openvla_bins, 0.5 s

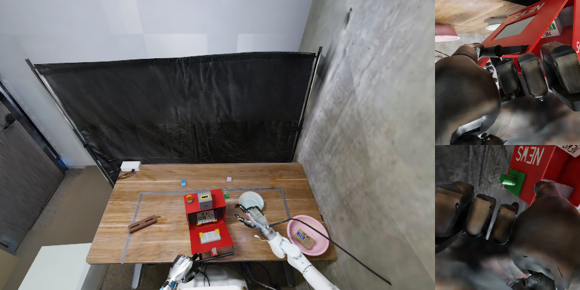R 108 370 1169, -83 -6 56, 2 99 13, 37, tips 2 -134 244, 2 -182 245, 13 -140 144, 30 -147 140, 45 -146 122. L -82 584 1057, 67 12 74, -11 -96 25, 12, tips -36 147 235, -37 168 234, -17 145 148, 0 151 137, 18 158 128. Camera 1340, 1 -71 -71

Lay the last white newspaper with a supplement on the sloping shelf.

125 85 155 110 126 111 97 128 128 128 128 128 128 128 128 128 128 128 128 128 128 128 121 73 121 96 133 123 0 128 128 128 128 128 128 128 128 128 128 128 128 128 128 128
